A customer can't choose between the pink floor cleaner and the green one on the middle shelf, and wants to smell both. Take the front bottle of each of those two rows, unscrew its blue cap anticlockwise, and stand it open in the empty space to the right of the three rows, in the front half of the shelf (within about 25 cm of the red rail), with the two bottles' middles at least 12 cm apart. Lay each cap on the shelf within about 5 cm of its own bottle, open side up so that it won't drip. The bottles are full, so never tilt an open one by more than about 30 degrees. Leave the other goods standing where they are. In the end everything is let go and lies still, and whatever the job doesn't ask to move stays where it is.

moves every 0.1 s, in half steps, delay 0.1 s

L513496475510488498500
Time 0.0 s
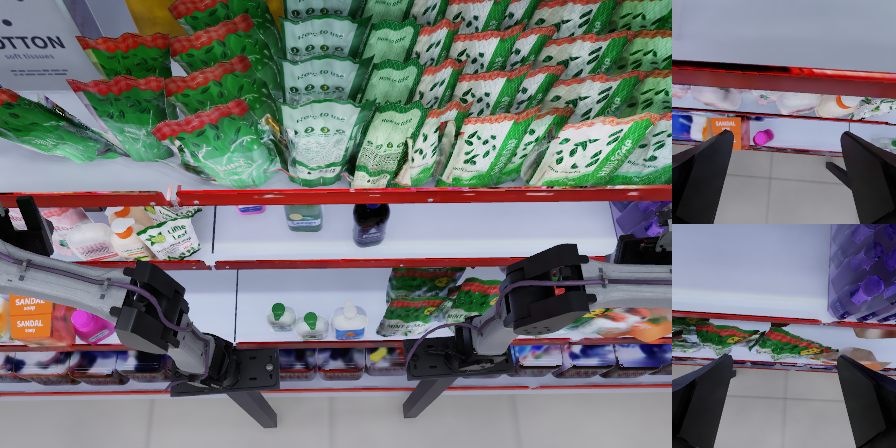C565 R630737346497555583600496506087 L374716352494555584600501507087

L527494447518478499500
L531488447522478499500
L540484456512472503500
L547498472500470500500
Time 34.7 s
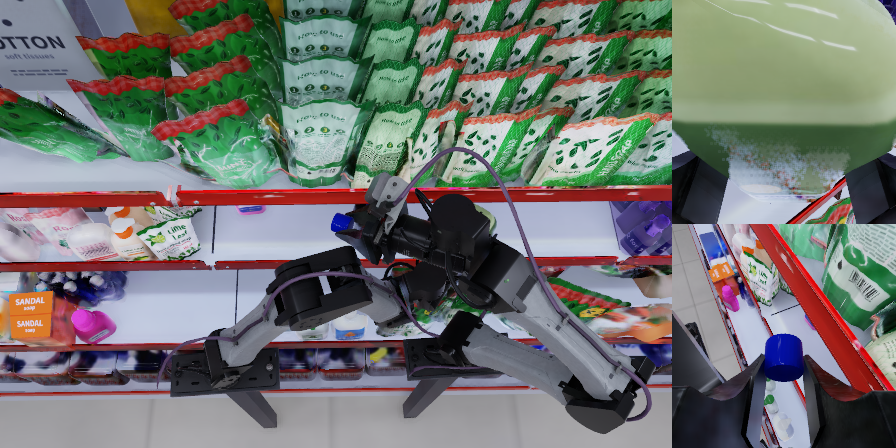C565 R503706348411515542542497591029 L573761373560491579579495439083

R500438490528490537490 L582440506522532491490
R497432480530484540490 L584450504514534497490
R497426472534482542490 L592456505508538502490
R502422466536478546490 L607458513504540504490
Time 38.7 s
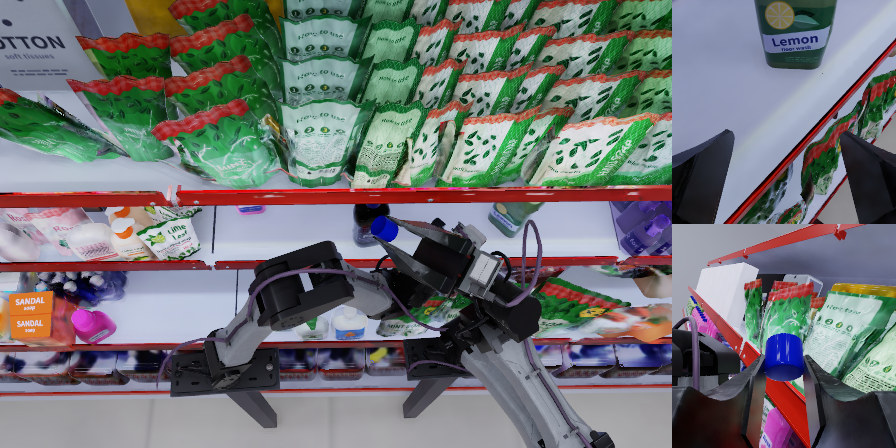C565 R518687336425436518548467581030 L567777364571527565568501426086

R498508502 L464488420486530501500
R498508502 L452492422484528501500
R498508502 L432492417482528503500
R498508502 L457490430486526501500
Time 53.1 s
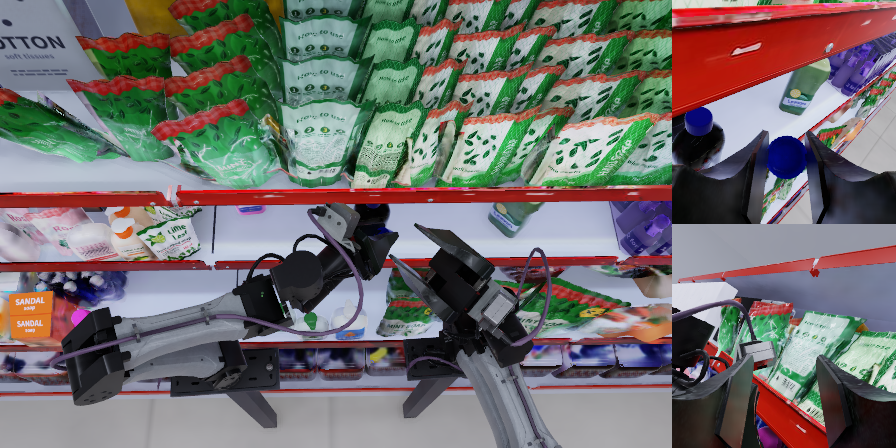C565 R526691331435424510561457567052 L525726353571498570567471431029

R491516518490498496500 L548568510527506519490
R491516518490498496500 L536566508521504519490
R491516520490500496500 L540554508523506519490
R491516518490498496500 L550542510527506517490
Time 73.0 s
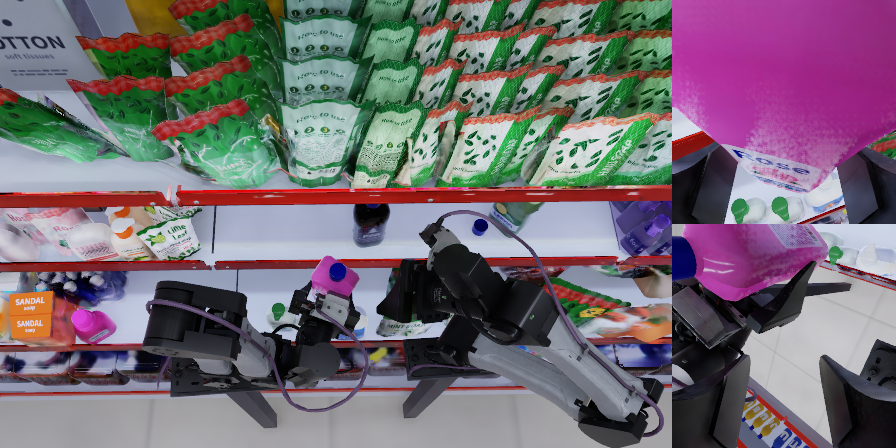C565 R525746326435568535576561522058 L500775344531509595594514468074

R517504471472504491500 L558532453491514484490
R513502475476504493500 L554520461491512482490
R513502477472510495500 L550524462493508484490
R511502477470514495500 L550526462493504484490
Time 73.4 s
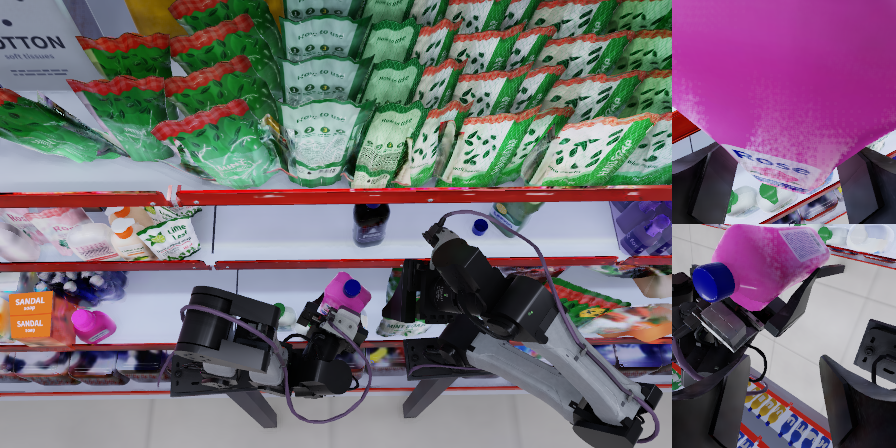C565 R528747325441574532580558513058 L505784338541516590588519457074

R511498479468518496500 L554532457495504486490
R511500485466524494500 L548520464497502486490
R510500493464532492500 L537504476501496484490
R502502494460534490500 L521496489503494486490
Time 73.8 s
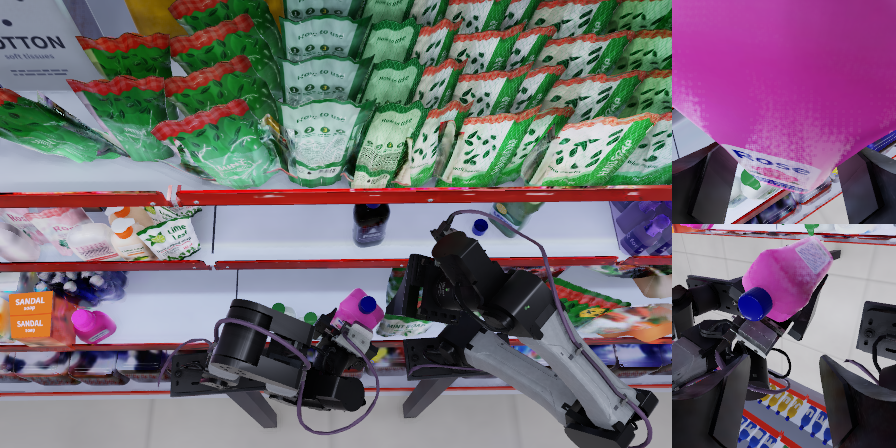C565 R530746325448579531583556497058 L510792332546521586584521450074

R496502496459536488500 L512496495504494490490
R488502499461540488500 L508490498506494490490
R484502503463542486500 L510480498507492486490
R478502505465542482500 L512472501507490482490
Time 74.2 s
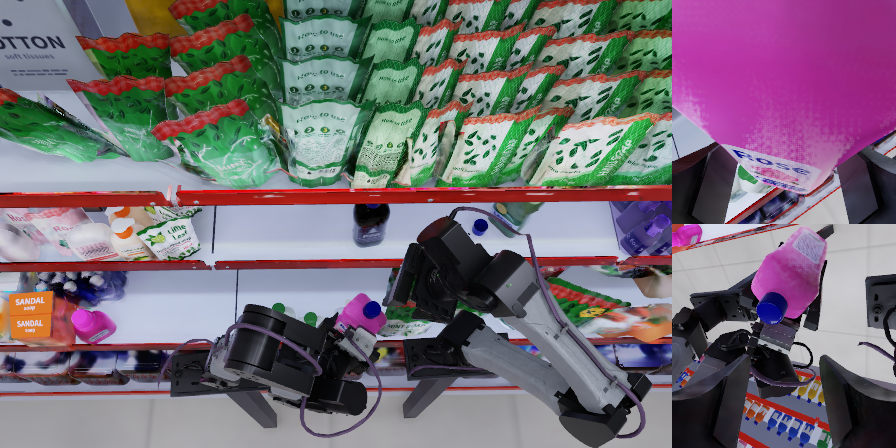C565 R528746326457588523584548473058 L510796331547525585582524448074

R476502509467544480500 L512468501507490480490
R472504509469542476500 L514466501507488478490
R472506509473540475500 L514466501507488478490
R467508510481530481500 L514466501507488478490
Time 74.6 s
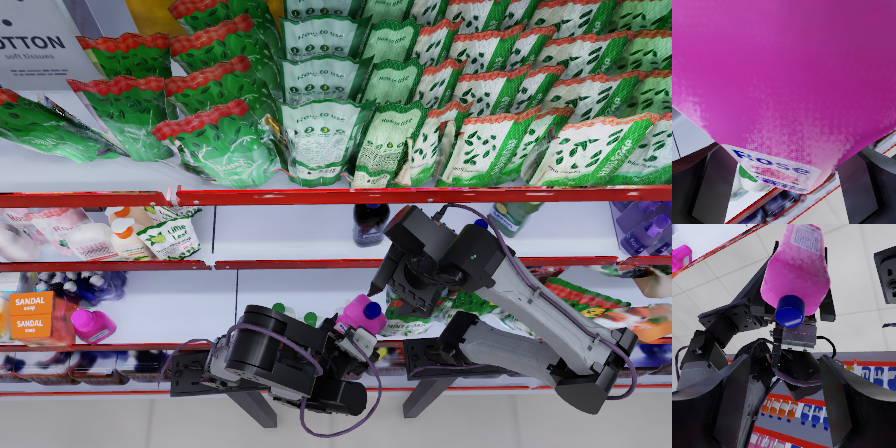C565 R521745329470594515581534452058 L510797331547526585581525447074

R469510511489520487500 L516464501509490478490
R480508507494512494500 L518462501509490476490
R492512500496506498500 L518462501507490476490
R500514494 L518462501507490476490
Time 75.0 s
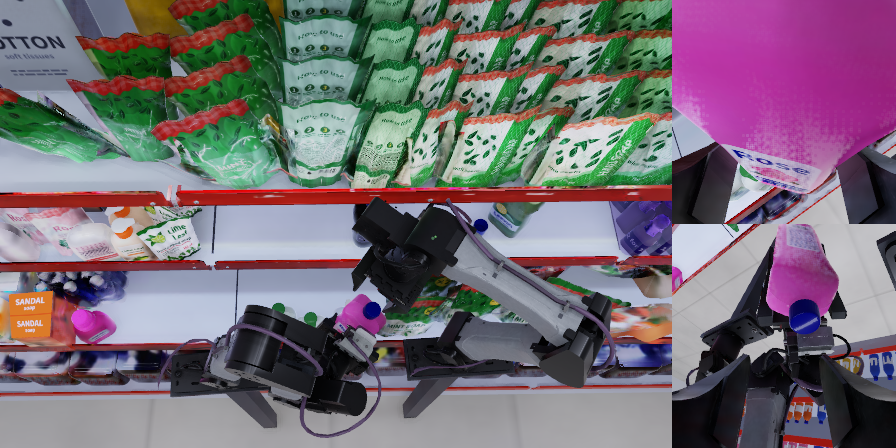C565 R517748331480598510579522443058 L510797331547526585581525447074

R504520492498502500500 L516464501509490478490
R506524490 L516462501509488478490
R511522483496498498500 L516462501509488478490
R513516479494496498500 L516462503509488478490
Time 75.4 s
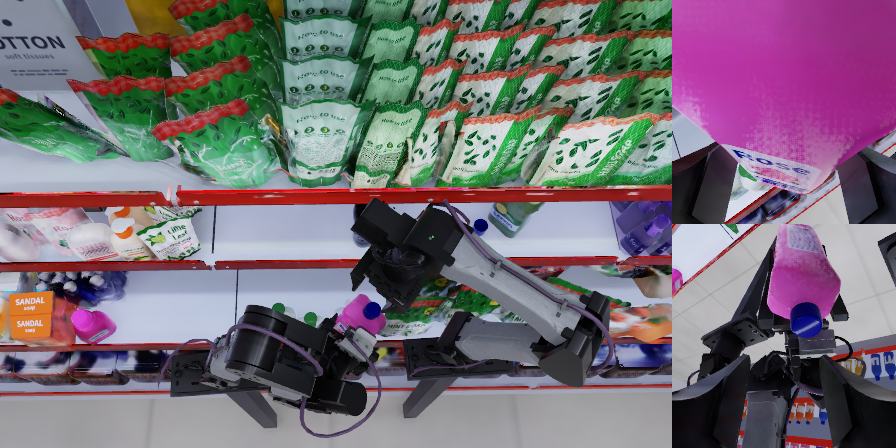C565 R517749331481598509579521442058 L510797331547526584581526447074

R513512475494496498500 L516462503509488476490
R516512469492494498500 L516462503509488476490
R518512469492494498500 L516462501509488476490
R517512471492494498500 L516462501509488476490
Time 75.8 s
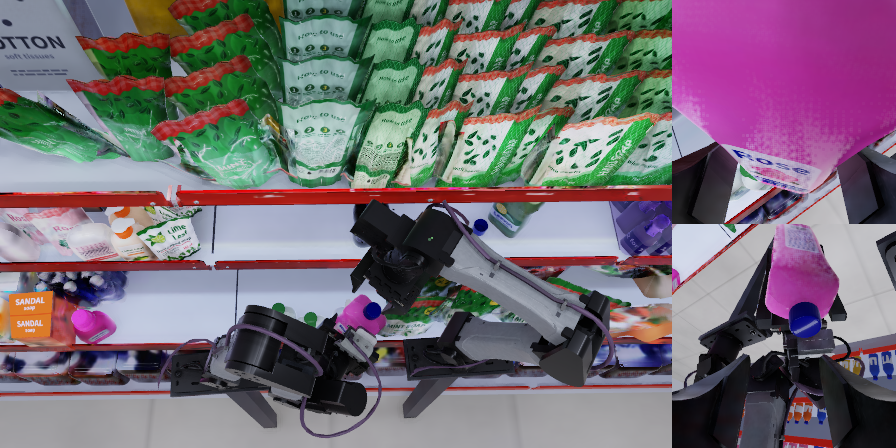C565 R517749331481598509579521443058 L510797331547526584581526447074

R515512473492496498500 L516462503509488476490
R515512475492496498500 L516462503509488476490
R515514475492496498500 L516462503509488476490
R515512475492496498500 L516462503509488476490
R515512475492496498500 L516462503509488476490
R515512475492496498500 L516462503509488476490
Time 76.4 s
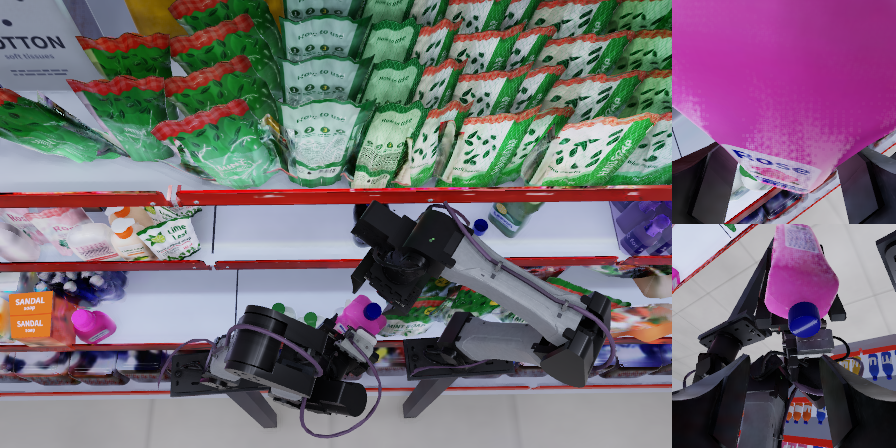C565 R517749330481598509579521443058 L510797330547526584581526447074

R515512475492496498500 L514462505509488476490
R515512475492496498500 L510466506509488480490
R515512475492496498500 L500472510509488486490
R515512475492496498500 L496478510508488490490
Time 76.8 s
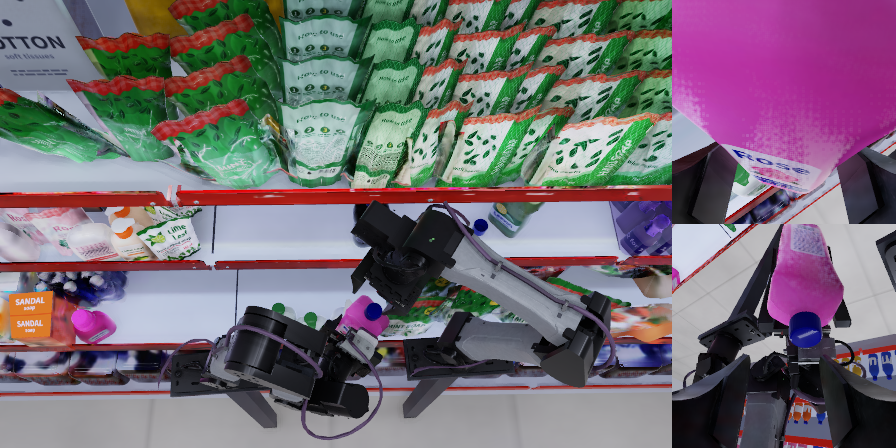C565 R517749330481598509579521443058 L512795330548523584583520447074

R513508479492496498500 L496480510508490492490
R509506482494498498500 L496480510508490492490
R507504486494498498500 L494482510508490494490
R507504488 L494482510508490494490
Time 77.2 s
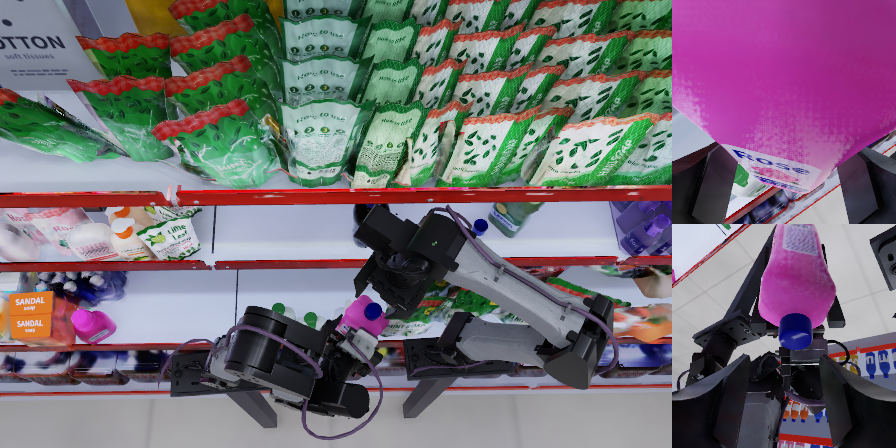C565 R518750329481598508580520444058 L512795330548522585583520448074

R506504490 L494482510508490494490
R506502492 L494482510506490494490
R506502492 L494482510506490494490
R506502492 L494484508506492494490
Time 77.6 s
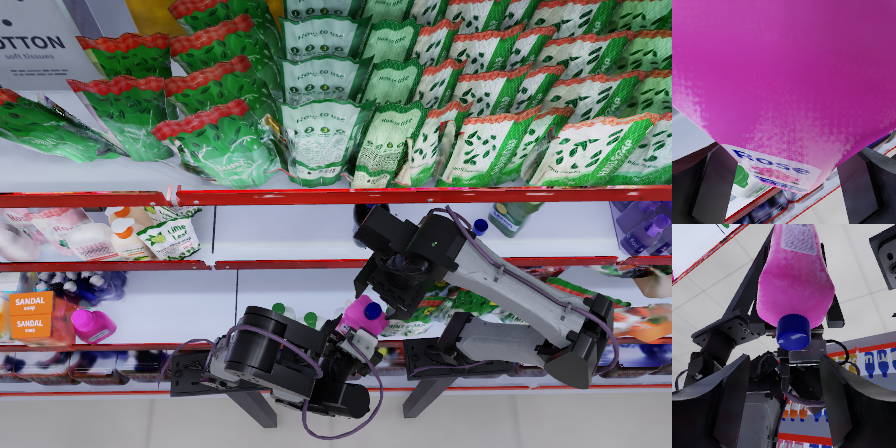C565 R518750328481598508580520444058 L512794330547522585584519449074

R506502492 L494486508506492496490
R506502492 L494486508506494496490
R506502492 L494486508506494496490
R504502494 L494486508506494496490
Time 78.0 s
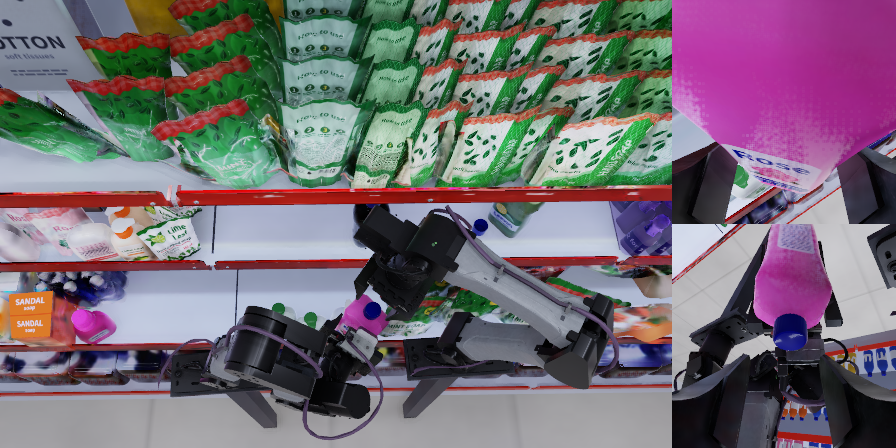C565 R518750328481598507580519443058 L512794330547521586584519449074

R502502496 L494486508506494496490
L494488508506494496490
L494488508506494498490
L492488508506494498490
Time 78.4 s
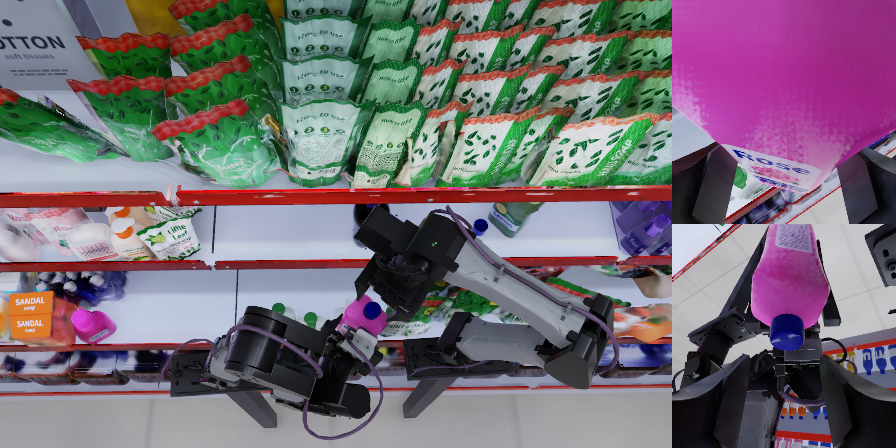C565 R518750328481598506580519443058 L513794330547521586584518449074

L492488508506494498490
L492488508506494498490
L492488508506494498490
L492488508506494498490
R492510502 L492488508506494498490
R484520505500502504500 L492490506506494498490
R482518507 L494492504
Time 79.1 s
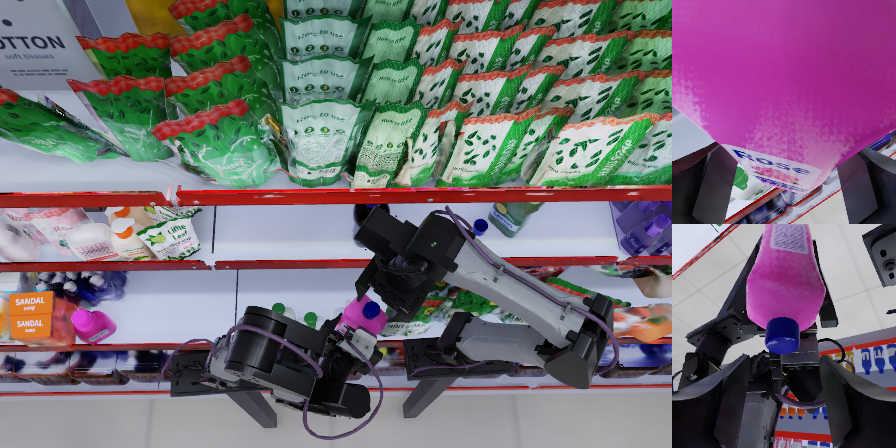C565 R519752327483598505581517444058 L512793330546519587585518451074

R476516509502502506500 L496496502
R471512511504502508500
R471514511504502508500
R473516511504502506500
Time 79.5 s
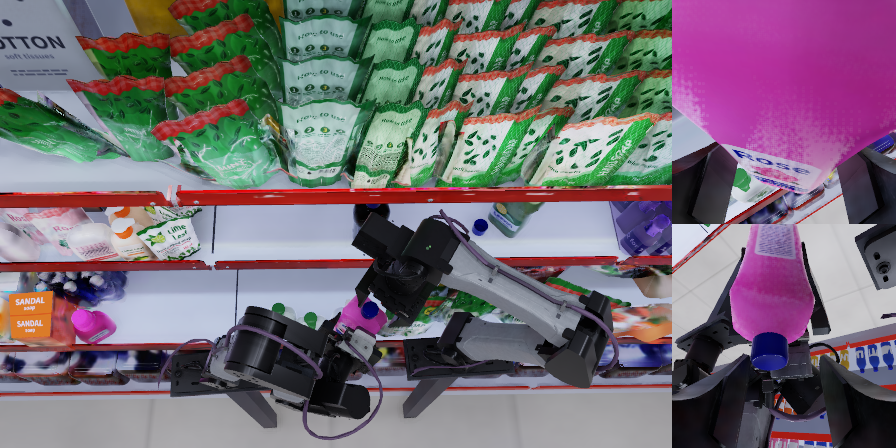C565 R519756326485599503582514444058 L512793331545518588586519452074

R473514511504502506500
R475510511504504506500
R477506513504504506500
R479504513504504506500
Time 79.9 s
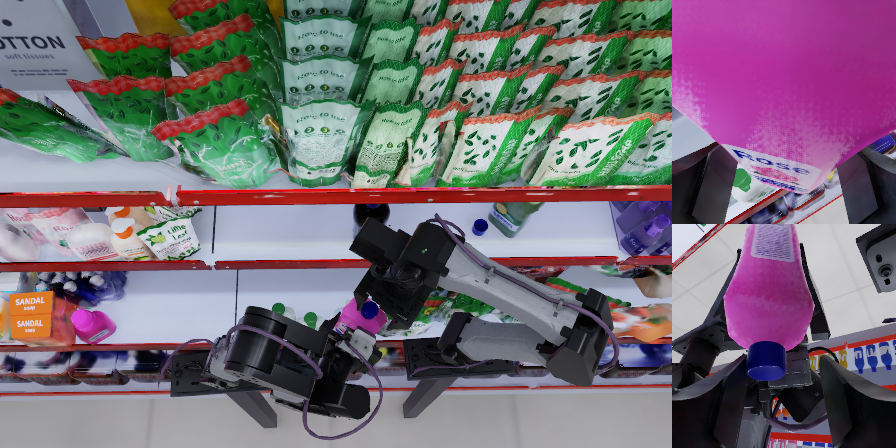C565 R519758325485599503582514444058 L512793331545518588586519452074

R481500513504504506500
R483498513504502506500
R483496515504502506500
R483496513504502506500
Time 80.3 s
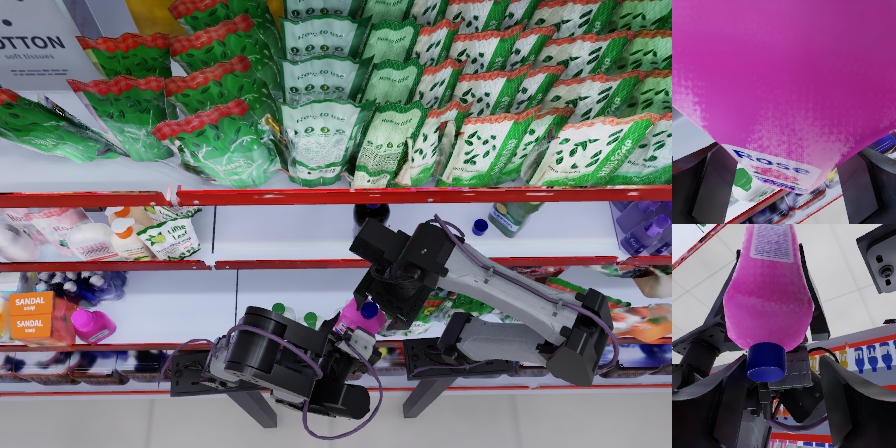C565 R519758325485599503582514444058 L511793331545518588586519452074

R481496513504502506500
R481496513504502506500
R481496513506502506500
R481496513506502506500
R481496515506502506500
R481496515506502506500
R481496515506502506500
R481496515504502506500
R481496515504502506500
R481496513504502506500
R481496513506502506500
R467486522509506510500
R452476532515508515500
R452474532515506515500
R452474532513506515500
R467482528511506511500
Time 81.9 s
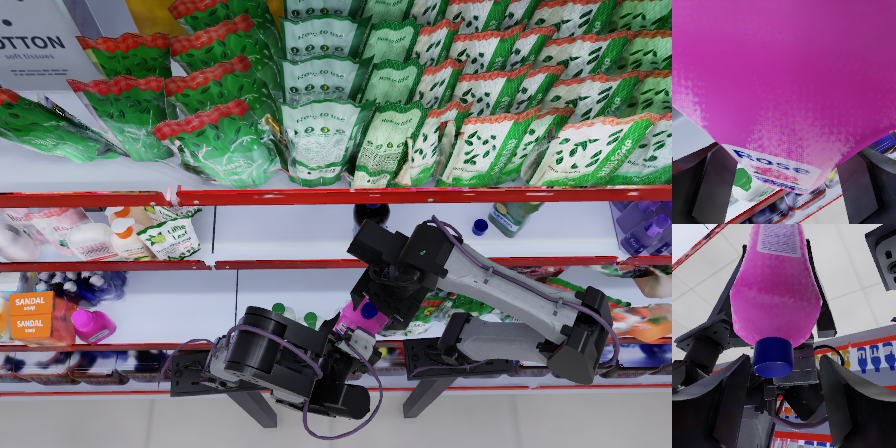C565 R517757325483598504581516444058 L512793331545518588586519452074

R477488521510504506500
R483492517508504504500
R487494515506504504500
R491498514506504502500
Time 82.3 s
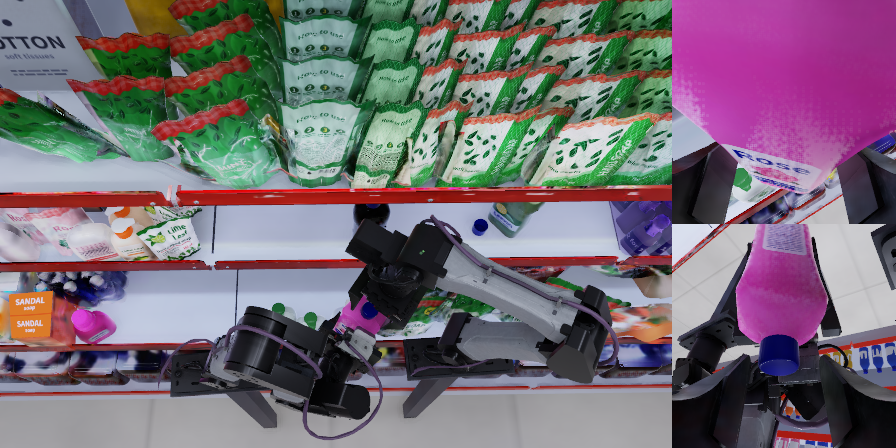C565 R516757325482598504581517444058 L512793331545518588586519452074

R496500510504502500500
R496500510
R496500510
R494500510
R496500510
R496500510
R496500510
R496500510
R496500510
R496500510
R496500510
R496500510
R496500508
R496500506
R496500504
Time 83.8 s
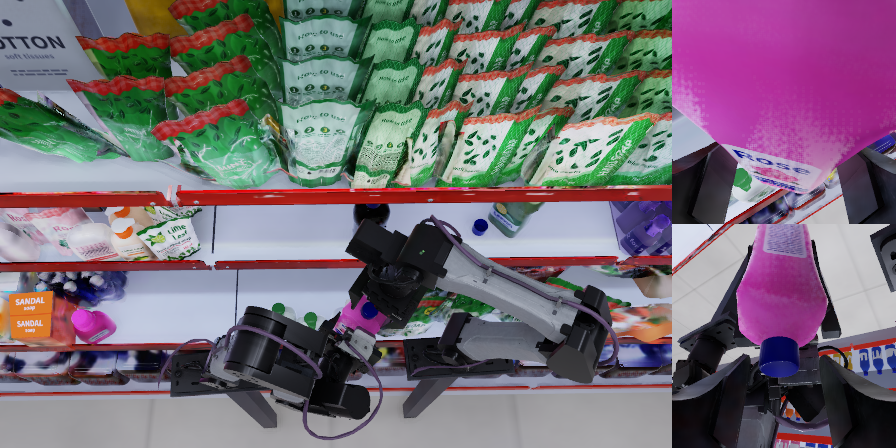C565 R516757326482598505581517444058 L512793331545518588586519452074

R496500504
R496500504
R496498504
R496498502
R494498502
R494498502
R496498504
R496498504
R496498504
R494498502502500502460
R494498502502500502460
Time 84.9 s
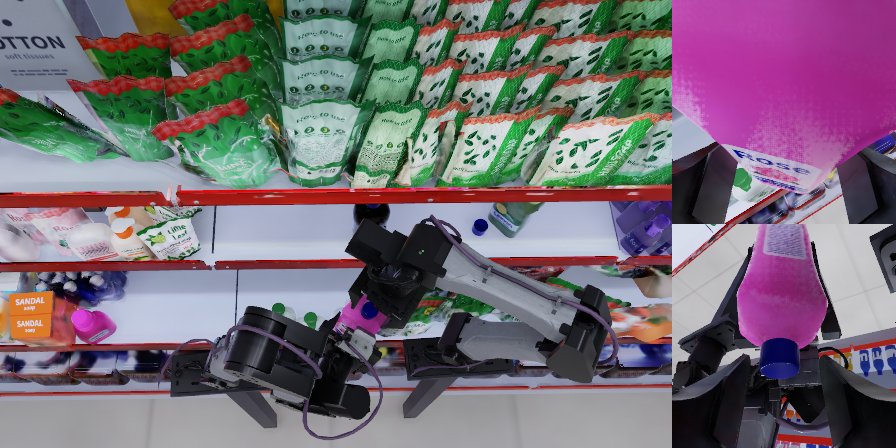C565 R516757326483598505581517444042 L512793331545518588586519452074

R496498502502500502460
R498498502500500502472
R500498500500500500472
R498498500500500500472
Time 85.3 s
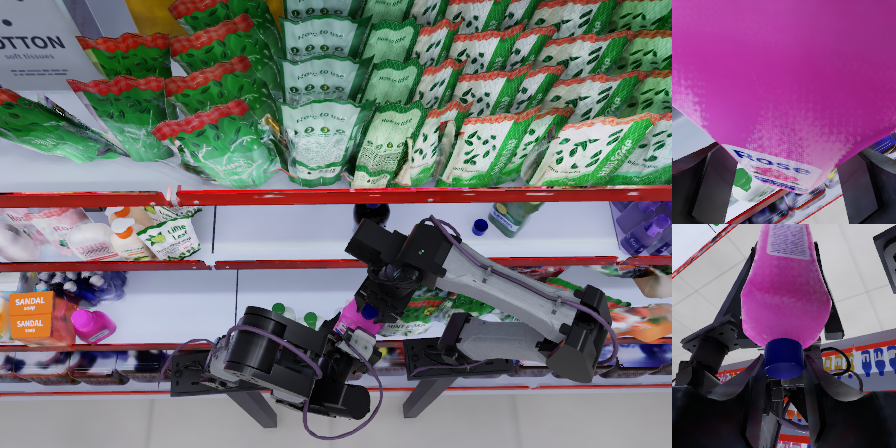C565 R516757326482598505581518444030 L512793331545518588586519452074

R498498500508454498490
R498498500518410495490
R498496500526370493490
R498494500530346493490
R500494502532336494490
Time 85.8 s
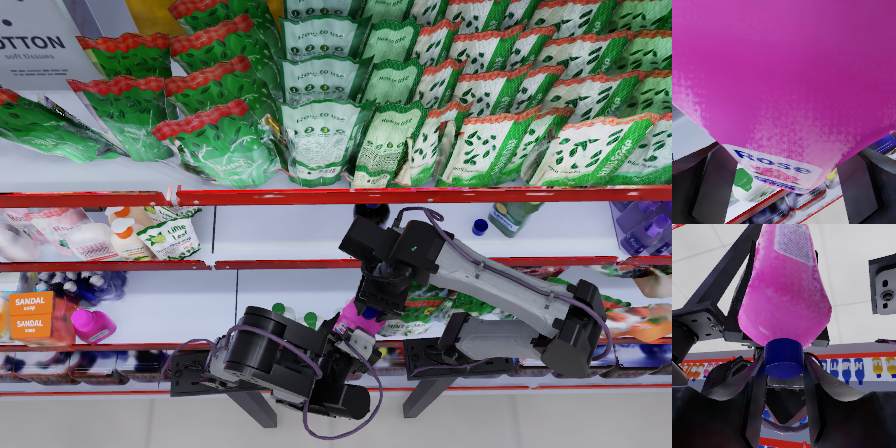C565 R516757326483598505596518477030 L511793331544518588586519453074

R500496502534334494490
R498496504532332496490
R496494504532334496490 L502496500
R496480504522378497490 L502496502
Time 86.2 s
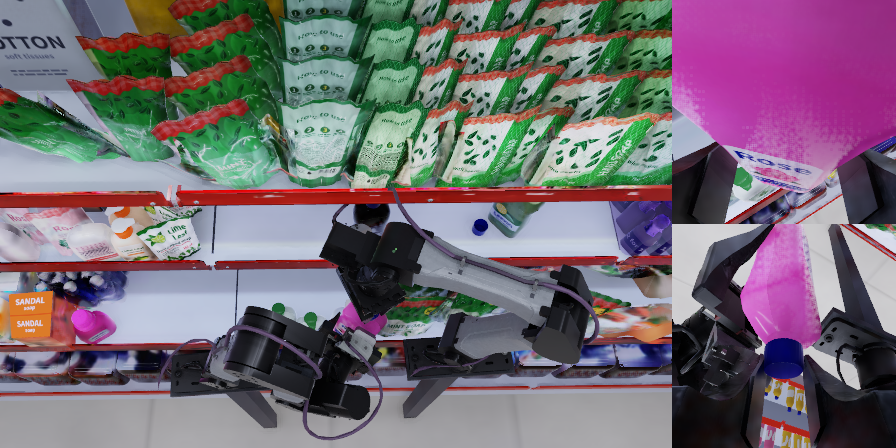C565 R516757326483598506584511554030 L511793331545518587586520452074

R496466506514424501490 L502496502
R500458504508462502490 L502496502
R504452502504480502490
R502450500502488504490
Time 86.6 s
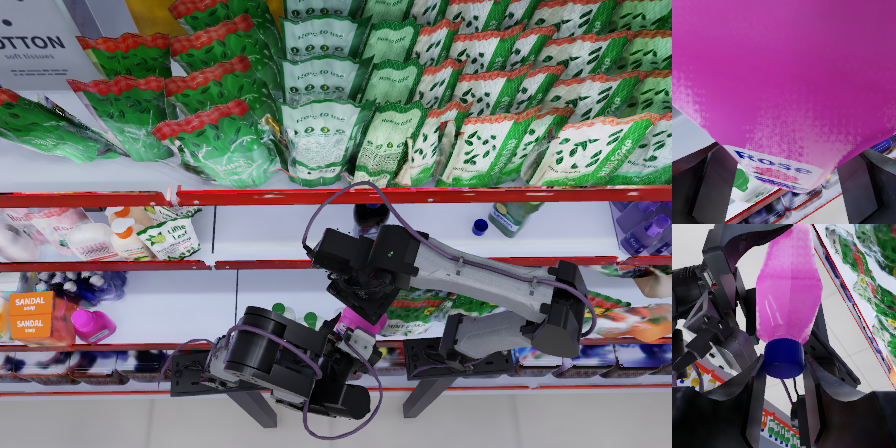C565 R516753326482598506557506582030 L512792331545517588586517452074

R502450500502492504490 L496502502
R500464500500492504490 L496504502
R506474498498494500490 L498502502
R506480496 L498504502
